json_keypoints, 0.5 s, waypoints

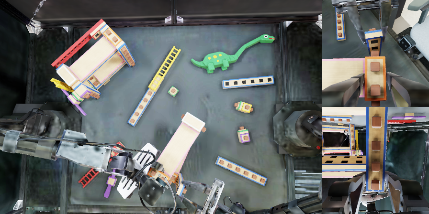R -188 -22 168, 42 90 -9, -91 42 -1, 31. L -144 51 196, -34 -51 -79, -83 56 0, 31. Camera -6 5 862, 10 6 -99, 0 -100 -6
{"right": {"points": [-238.8, -130.3, 178.6, -165.1, -32.7, 168.4, -211.2, -11.2, 167.8]}, "left": {"points": [-102.7, 112.7, 290.5, -164.9, 65.2, 196.0, -122.8, 36.8, 196.2]}}

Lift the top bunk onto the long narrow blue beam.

{"right": {"points": [-237.4, -130.1, 178.1, -177.3, -26.4, 167.1, -195.4, -17.9, 166.8]}, "left": {"points": [-109.8, 105.0, 282.3, -160.1, 48.6, 188.5, -143.7, 37.2, 188.8]}}
